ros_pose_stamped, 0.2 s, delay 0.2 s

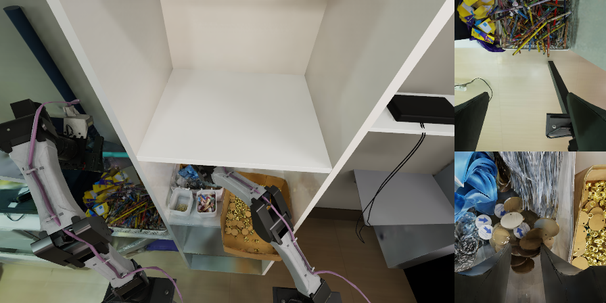R 413 72 93, 59 -11 -80, -15 -99 3, 32. L 273 447 351, 50 3 -86, 0 -100 -3, 87. Camera -93 0 899, 64 3 -77, 7 -100 2
right_pose: {position: {x: 0.4128, y: 0.0725, z: 0.0928}, orientation: {x: 0.946, y: -0.066, z: 0.316, w: 0.036}}
right_gripper: {position: 0.0318}
left_pose: {position: {x: 0.2733, y: 0.4474, z: 0.3514}, orientation: {x: -0.965, y: 0.004, z: -0.261, w: 0.017}}
left_gripper: {position: 0.0870}

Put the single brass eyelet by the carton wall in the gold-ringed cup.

right_pose: {position: {x: 0.3738, y: 0.0433, z: 0.1698}, orientation: {x: 0.918, y: -0.051, z: 0.392, w: 0.015}}
right_gripper: {position: 0.0309}
left_pose: {position: {x: 0.2734, y: 0.4474, z: 0.3516}, orientation: {x: -0.965, y: 0.004, z: -0.262, w: 0.017}}
